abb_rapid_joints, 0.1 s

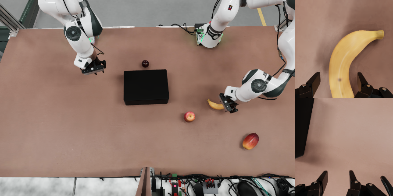R joints -3 -13 34 -150 12 139 5, 364 -306 169, 0 1 -100, 31 -95 -1, 45. L joints 66 56 -65 -119 68 125 32, 557 562 27, 0 2 -100, -95 -32 0, 73. Camera 854 23 1043, -33 -1 -94, 0 100 -1
T_ROB_R: MoveAbsJ [-3.0,-12.5,34.0,-149.7,12.0,139.4,4.6], vmax, fine, tool0;
T_ROB_R: g_MoveTo 44.6;
T_ROB_L: MoveAbsJ [65.5,55.7,-65.1,-119.3,68.4,124.8,32.4], vmax, fine, tool0;
T_ROB_L: g_MoveTo 73.3;

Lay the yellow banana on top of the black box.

T_ROB_R: g_MoveTo 44.4;
T_ROB_L: MoveAbsJ [65.7,56.7,-64.9,-119.3,69.0,125.6,32.0], vmax, fine, tool0;
T_ROB_L: g_MoveTo 73.6;
